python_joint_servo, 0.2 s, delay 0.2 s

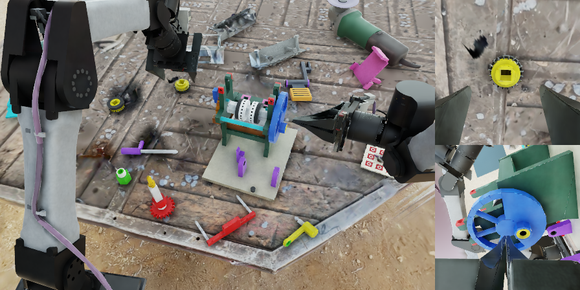R joints 11 118 39 68 -56 101, 350 -65 103, 38 92 -11, -37 4 -93, 0. L joints -7 130 107 -36 -3 -4, 531 237 55, 52 -1 -86, -4 -100 -1, 80. Camera -82 1 558, 61 15 -78, 15 -99 -8
right.servo_j([0.198, 2.058, 0.681, 1.180, -0.971, 1.764])
right.gripper.move(0.000)
left.servo_j([-0.128, 2.270, 1.869, -0.627, -0.052, -0.073])
left.gripper.move(0.080)

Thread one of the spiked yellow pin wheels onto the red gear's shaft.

left.servo_j([-0.107, 2.321, 1.846, -0.541, -0.004, -0.051])
left.gripper.move(0.081)
